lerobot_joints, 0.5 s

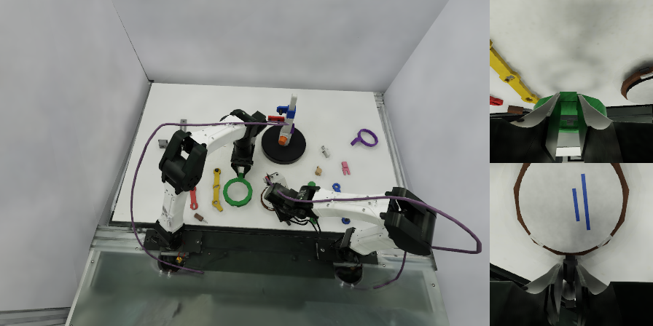R joints 67 82 41 -31 14 32, 123 -80 29, 34 18 -92, 52 -85 3, 15. L joints -38 117 93 -70 4 -30, 254 79 73, -10 0 -100, -12 -99 1, 18. Camera -159 42 930, 47 3 -88, 6 -100 0
{"right_j1.pos": 66.9, "right_j2.pos": 81.8, "right_j3.pos": 41.2, "right_j4.pos": -31.3, "right_j5.pos": 13.7, "right_j6.pos": 32.3, "right_grip.pos": 15, "left_j1.pos": -37.8, "left_j2.pos": 117.4, "left_j3.pos": 92.7, "left_j4.pos": -70.0, "left_j5.pos": 3.6, "left_j6.pos": -30.1, "left_grip.pos": 19}

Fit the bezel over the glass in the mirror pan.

{"right_j1.pos": 67.7, "right_j2.pos": 81.6, "right_j3.pos": 41.4, "right_j4.pos": -29.5, "right_j5.pos": 13.5, "right_j6.pos": 32.1, "right_grip.pos": 0, "left_j1.pos": -37.8, "left_j2.pos": 117.4, "left_j3.pos": 92.7, "left_j4.pos": -70.0, "left_j5.pos": 3.6, "left_j6.pos": -30.0, "left_grip.pos": 0}
